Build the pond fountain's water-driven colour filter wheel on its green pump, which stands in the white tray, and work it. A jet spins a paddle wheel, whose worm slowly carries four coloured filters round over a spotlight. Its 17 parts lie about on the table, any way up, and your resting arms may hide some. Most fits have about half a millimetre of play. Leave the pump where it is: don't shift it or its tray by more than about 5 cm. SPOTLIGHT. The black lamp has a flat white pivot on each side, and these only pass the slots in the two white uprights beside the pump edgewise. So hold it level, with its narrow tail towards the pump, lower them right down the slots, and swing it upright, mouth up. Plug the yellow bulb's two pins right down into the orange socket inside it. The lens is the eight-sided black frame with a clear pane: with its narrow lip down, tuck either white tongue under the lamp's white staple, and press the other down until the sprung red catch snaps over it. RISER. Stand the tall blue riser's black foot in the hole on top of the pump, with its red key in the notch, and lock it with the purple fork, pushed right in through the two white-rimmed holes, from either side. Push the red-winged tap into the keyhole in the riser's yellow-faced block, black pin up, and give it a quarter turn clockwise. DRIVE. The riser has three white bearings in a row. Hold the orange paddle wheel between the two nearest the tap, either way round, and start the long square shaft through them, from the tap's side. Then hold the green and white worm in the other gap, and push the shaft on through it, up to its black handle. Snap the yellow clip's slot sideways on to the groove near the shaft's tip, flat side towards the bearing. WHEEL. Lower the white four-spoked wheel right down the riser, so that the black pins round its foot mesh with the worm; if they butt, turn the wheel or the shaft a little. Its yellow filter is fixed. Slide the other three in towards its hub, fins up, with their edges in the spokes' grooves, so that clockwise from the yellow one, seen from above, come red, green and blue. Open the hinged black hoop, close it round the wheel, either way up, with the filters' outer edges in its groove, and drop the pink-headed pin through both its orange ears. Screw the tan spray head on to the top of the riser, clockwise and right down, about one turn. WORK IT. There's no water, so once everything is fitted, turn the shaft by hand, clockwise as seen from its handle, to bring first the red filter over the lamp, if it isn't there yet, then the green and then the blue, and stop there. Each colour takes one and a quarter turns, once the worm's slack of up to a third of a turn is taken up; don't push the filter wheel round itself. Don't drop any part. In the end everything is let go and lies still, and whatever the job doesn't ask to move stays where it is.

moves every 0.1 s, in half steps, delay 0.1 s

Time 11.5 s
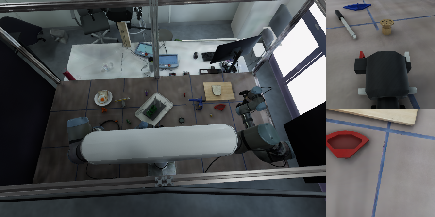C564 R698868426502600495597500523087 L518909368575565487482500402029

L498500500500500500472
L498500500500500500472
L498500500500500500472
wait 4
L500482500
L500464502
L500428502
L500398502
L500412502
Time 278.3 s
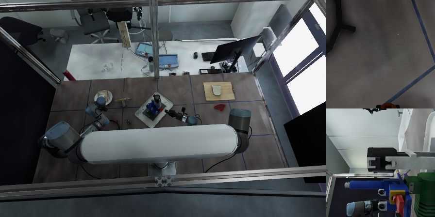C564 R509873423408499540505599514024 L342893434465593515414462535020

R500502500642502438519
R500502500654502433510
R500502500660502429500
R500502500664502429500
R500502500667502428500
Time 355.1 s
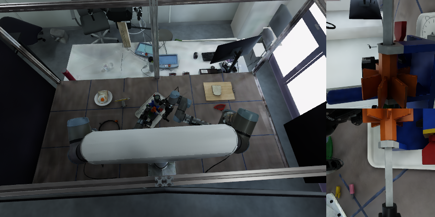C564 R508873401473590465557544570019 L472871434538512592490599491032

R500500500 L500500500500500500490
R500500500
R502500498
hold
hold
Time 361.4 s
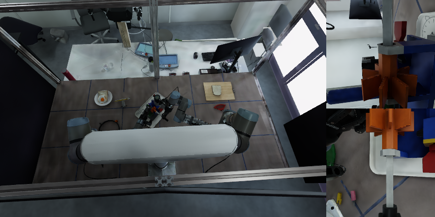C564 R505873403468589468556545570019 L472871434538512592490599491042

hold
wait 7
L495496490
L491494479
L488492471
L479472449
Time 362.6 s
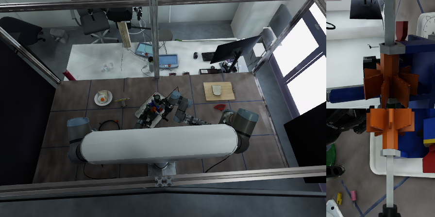C564 R505873403468589468556545570019 L471870433538512592491599491038

L472450434
L468426422
L465408418
L465396416
L465388416
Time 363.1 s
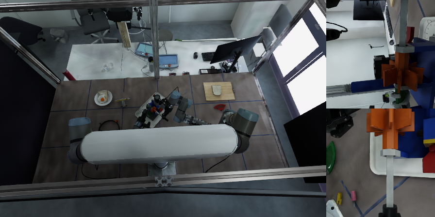C564 R505873403468589468556545570019 L467860423538512592491599491038

L472412436
L481440455
L488466473
L493484486
L496494492
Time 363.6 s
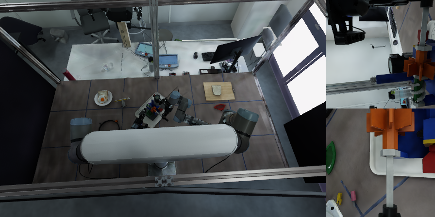C564 R505873403468589468556545570019 L464849415538512592491599491038

L498498496
hold
hold
hold
hold
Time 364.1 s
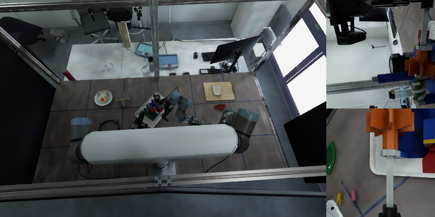C564 R505873403468589468556545570019 L464849414538512592490599491038

hold
R498500502
hold
R496500504
R494500506
R494500506
R494500506
R492500508
R487500509
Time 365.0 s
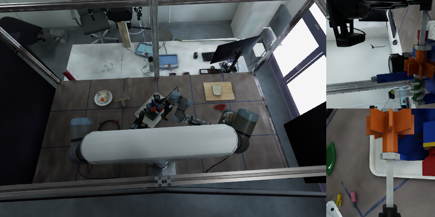C564 R504873404468589468556545570019 L464849414538512592490599491038

R485500511
R483500513
R481500515
R479500517
R500500500
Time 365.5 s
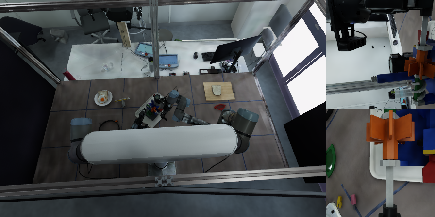C564 R502873406468589468556545570019 L464849415538512592490599491038

R500500500
R504500496
R504500496
R502500496
hold
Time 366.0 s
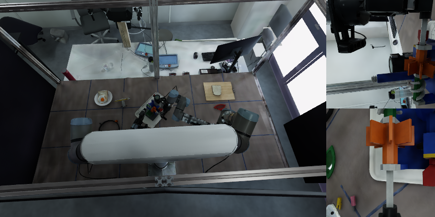C564 R502873406468589468556545570019 L464849415538512592490599491038

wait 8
R496500502
R492500506
R490500507
R487500511
R485500511
R485498513502500502490
R485498515504498504490
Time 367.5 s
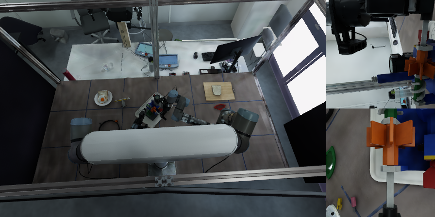C564 R501873406468589468556545570019 L464849415538512592490599491038

R500500500500500500490
R500500500
hold
hold
hold
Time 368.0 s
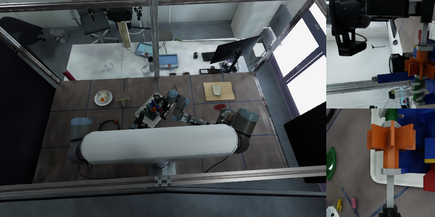C564 R500873406467589468555545570019 L464849415538512592490599491038

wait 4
R502500500
R502498502498498500490
R502498502
R504496502496496498490
R504496504
R504496506496496498490
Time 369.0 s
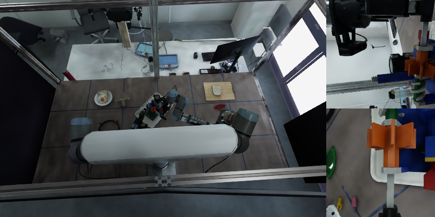C564 R501873406468589467555546570019 L464849415538512592490599491038

R500496508
R495496512
R491498514
R489498515
R487498515
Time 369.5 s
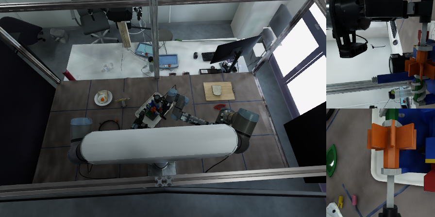C564 R500872407469589465554546570019 L464849415538512592490599491038

R487498515
R487498515
R487498515
R489498515
R489498513
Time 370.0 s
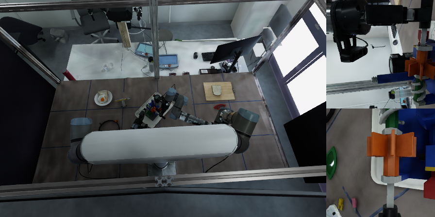C564 R498872408469589465554546570019 L464849415538512592490599491038

R491498514
R491498512
R491498512
R491498512
R491498512
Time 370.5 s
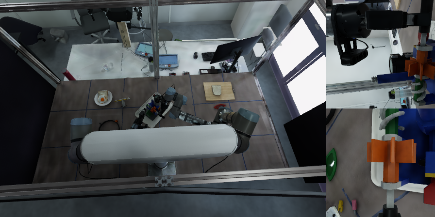C564 R497872409469589465554546570019 L464849415538512592490599491038

R491498512
R491498512
R491498512
R491498512
R491498512
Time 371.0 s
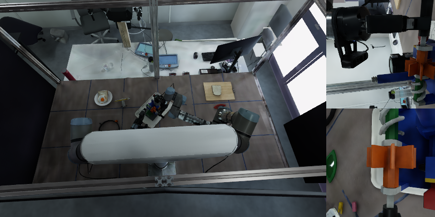C564 R495872410469589465554546570019 L464849415538512592490599491038

R491498512
R491498512
R493498510
R493498510
R495498510
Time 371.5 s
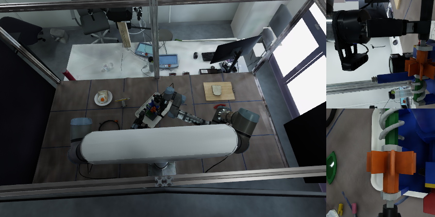C564 R494872411469589465554546570019 L464849415538512592490599491038

R495498510
R495498510
R495498510
R495498510
R495498510
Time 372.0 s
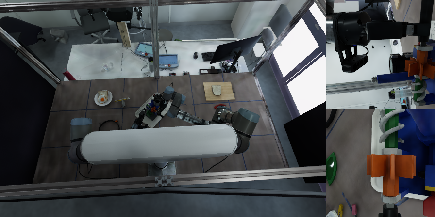C564 R494872412469589465554546570019 L464849415538512592490599491038

R493498510
R493498510
R493498510
R493498510
R495498510
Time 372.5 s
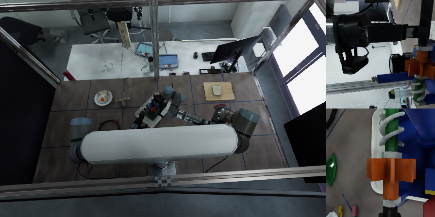C564 R493872413469589465554546570019 L464849415538512592490599491038

R496498508
R498498506
R500498506
R500498506
R500498506
R500498506
R500498506
R500498504
R500498504 L502500500
R500498504 L510498503498504502500
R500498504 L520496503496510506500
R500498504 L534494506492518508500
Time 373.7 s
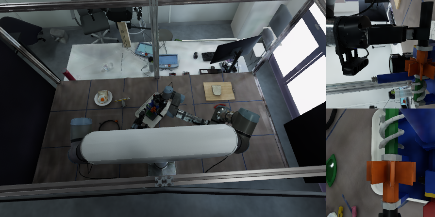C564 R492872413469589465554546570019 L465849414540513591489599490038

R500498504 L544490509487526511500
R500498504 L552490505483532513500
R500498504 L556492501479538517500
R500498504 L556494495475542519500
R500498504 L551496487469544520500
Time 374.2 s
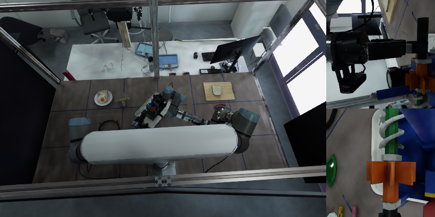C564 R492872413469589465554546570019 L473848415553524581480597484038

R500498504 L543498476465546522500
R500498504 L532498464461546524500
R500498504 L519498453457544524500
R500498504 L505496442453542523500
R500498504 L494494434451540523500
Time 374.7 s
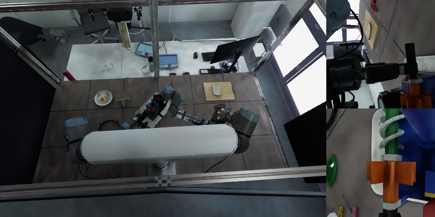C564 R492872413469589465554546570019 L478848410566546560463589472038

R500500504 L482490427451536521500
L474486422451534521500
L468482422453528517500
L466480426457524516500
L466478432461520514500
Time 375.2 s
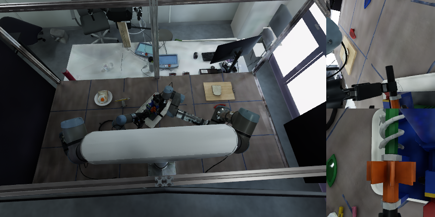C564 R492872413469589465554546570019 L474847398568565534449575459038

R502500504 L469480444469516510500
R502500504 L476482459478512507500
R502500504 L484488473486506505500
R502500504 L491492483492504502500
R502500504 L494494492
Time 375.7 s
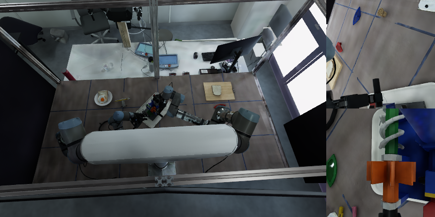C564 R492872413469589465554546570019 L471845393567571523444568454038

R502500504 L498496496
hold
hold
hold
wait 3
L502520494494502502500
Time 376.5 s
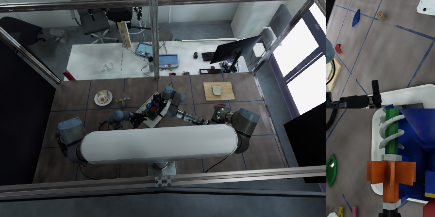C564 R492872413469589465554546570019 L471845392567571521443568453038

L506570474480506507500
L509642442459514514500
L510712402437520520500
L509686410443518517500
L499718380429520522500
L487730353416522525500
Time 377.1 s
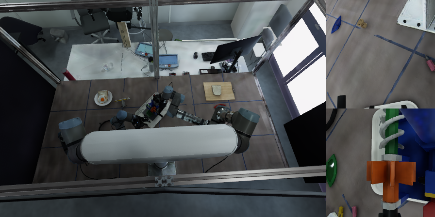C564 R492872413469589465554546570019 L472868382562578499435551443038

L485684377431518520500
L474686358422518524500
L464668354420516523500
L460650355422514524500
L463618378435512518500
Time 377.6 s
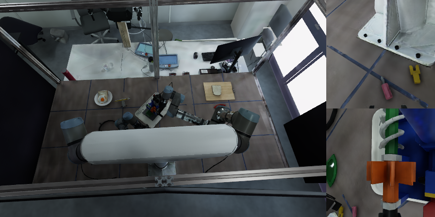C564 R492872413469589465554546570019 L468897361551577461425517436038

L475576414455508513500
L485544447473504508500
L494522472486502505500
L499512486492502502500
L500506492
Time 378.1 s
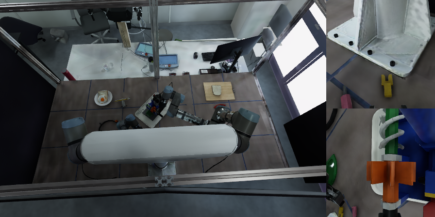C564 R492872413469589465554546570019 L465906351545571446423500437038

L502504494
L502502496
hold
hold
hold
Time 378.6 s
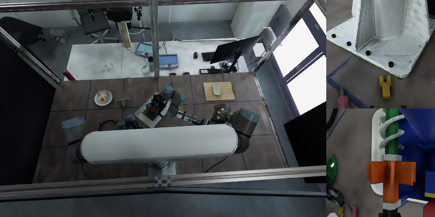C564 R492872413469589465554546570019 L465906351545570444422500437038

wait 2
L500498500502500500495
L502496498502500500495
L502496498502500500495
L500496496
L500498494
L502498494
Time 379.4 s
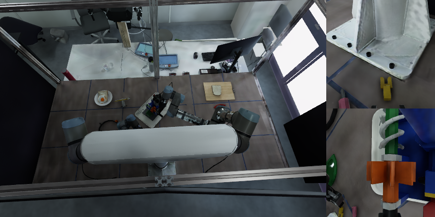C564 R492872413469589465554546570019 L466906350545570445422501437033

L502498494
L502498494
L502496494
L502496494
L502496494
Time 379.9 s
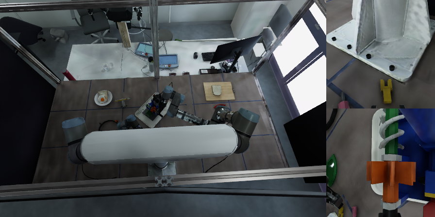C564 R492872413469589465554546570019 L466905350545571445422501437033

L502496494
L502498494
L502498494
L502498494
L502498494
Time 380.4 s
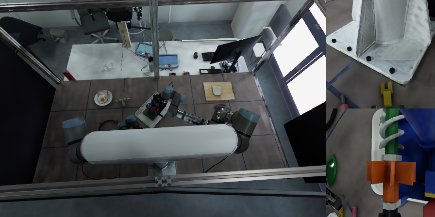C564 R492872413469589465554546570019 L467904349545571445422501437033

L502496494
L502496494
L500496494
L500496494
L500498494
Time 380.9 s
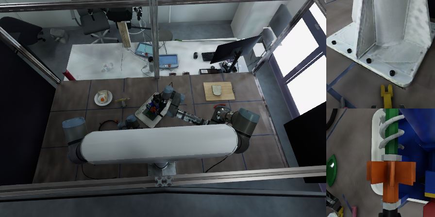C564 R492872413469589465554546570019 L468904348545571445422501437033

L502500494
L502502494
L502504494
L502506494
L502506494
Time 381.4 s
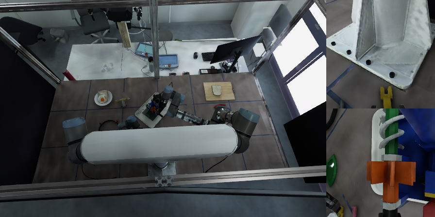C564 R492872413469589465554546570019 L468904347545571445422501437033

L502508496
L502506496
L502506496
L502506496
L502506496
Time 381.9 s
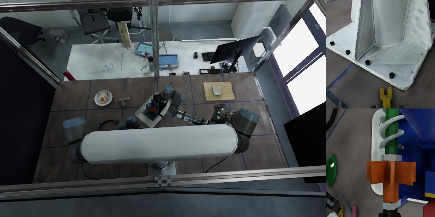C564 R492872413469589465554546570019 L468904346545571445422501437033

L504508496
L504508496
L504508496
L504506496
L502506496
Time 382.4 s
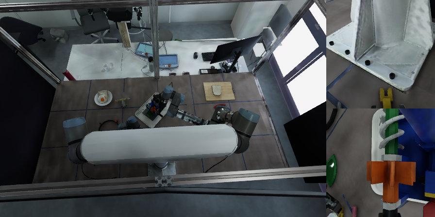C564 R492872413469589465554546570019 L469905346545571445422501437033

L502506496
L502506496
L504506496
L504508496
L504508496
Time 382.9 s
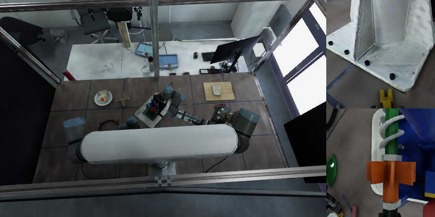C564 R492872413469589465554546570019 L469906345545571445422501437033

L502506496
L502506496
L502506496
L504506496
L504508496
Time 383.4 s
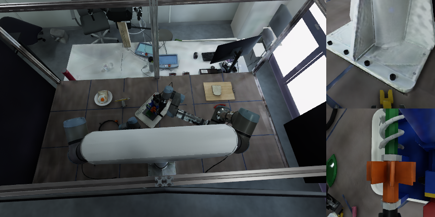C564 R492872413469589465554546570019 L470907345545571445422501437033

L504508494
L504508494
L502506496
L502506496500500500485
L502506496500500500485
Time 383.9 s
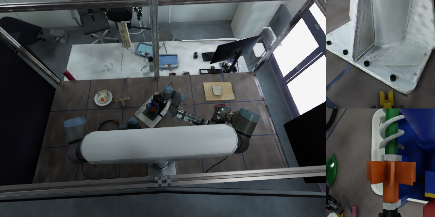C564 R492872413469589465554546570019 L470908344545571445422501437033

L504506496500500500485
L504508496
L504508496498498502492
L504508496
L502506496
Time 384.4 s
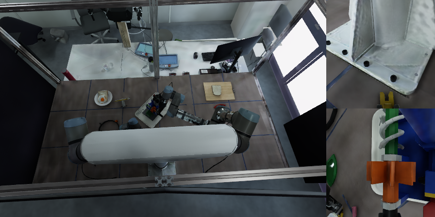C564 R492872413469589465554546570019 L471909343545571445422500437018

L502506496
L502506496
L502506496
L502506496
L502506496
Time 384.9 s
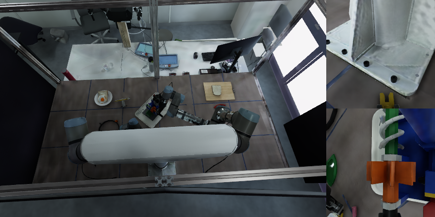C564 R492872413469589465554546570019 L471909343545570445422500437018

L502504498
L502504498
hold
hold
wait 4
L500500500500502500482
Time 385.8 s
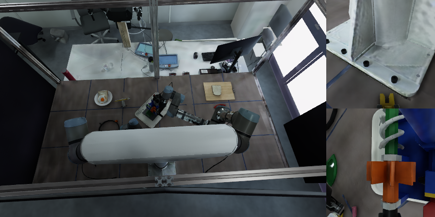C564 R492872413469589465554546570019 L472910342545570445423500437018

L500498500500502500482
L500498500500502500482
hold
L500498500500500498488
L500498502500500498488
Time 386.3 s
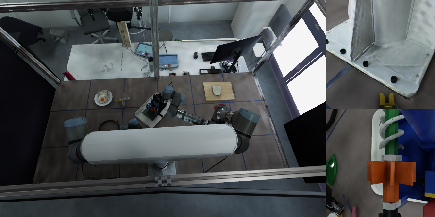C564 R492872413469589465554546570019 L472910342544570444422499437012

L500498502502500498488
hold
hold
hold
hold
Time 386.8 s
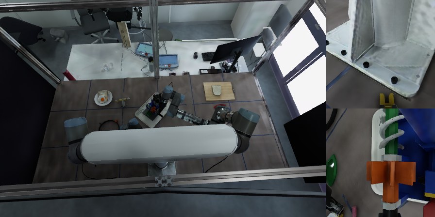C564 R492872413469589465554546570019 L472910342545570445422501437012

L498488500
L500474500
L500444500
L500418500
L498398498
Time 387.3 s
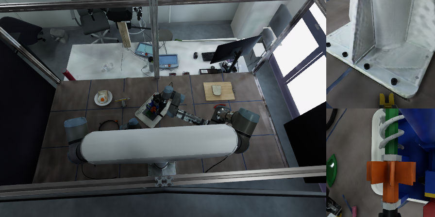C564 R492872413469589465554546570019 L472904343545571445422501437012

L498384498
L498408498
L498436498
L500464498
L500482498
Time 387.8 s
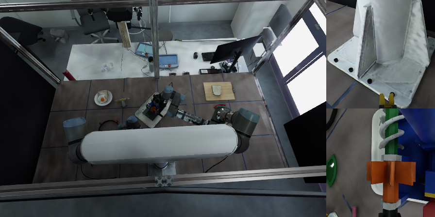C564 R492872413469589465554546570019 L472892343545571445422501437012

L500492498
hold
L500506500
L500508500
L500508500
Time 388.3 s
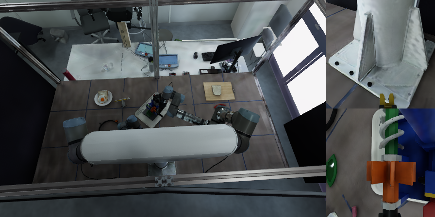C564 R492872413469589465554546570019 L471890342545571445422501437012

L500506500
L502504500
hold
hold
hold
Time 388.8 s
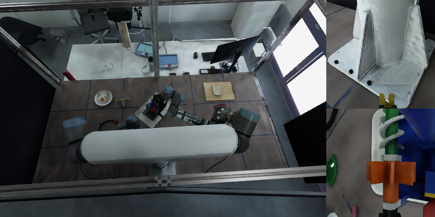C564 R492872413469589465554546570019 L471891343545571445422501437012

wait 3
L497492510496492504490
L495486520494484508490
L493486520494484508490
L492478536491474512490
L489474545487466515490
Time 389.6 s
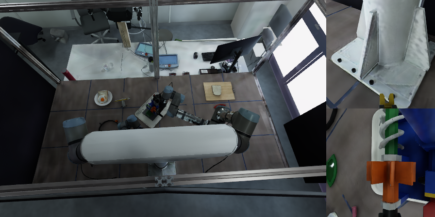C564 R492872413469589465554546570019 L471890345546571446427496432012

L487472551485462517490
L487472551485460517490
L489472549485462517490
L490478539487468513490
L490478539487470511490
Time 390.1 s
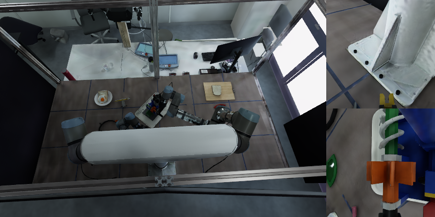C564 R492872413469589465554546570019 L470886351550571450441486421012

L490480539487470511490
L490480541487468511490
L490484535487474511490
L490484537487472511490
L490482537487472511490
